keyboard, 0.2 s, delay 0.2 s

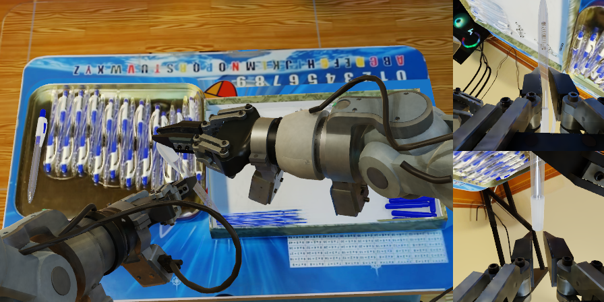R -77 749 470, -90 34 28, -37 -22 -91, 12. L -47 806 438, 49 53 69, -79 61 9, 9. Camera 916, 0 86 51, 100 0 0

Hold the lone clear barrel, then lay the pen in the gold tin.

R> d9 r10 w3 l1 x1 L> x9
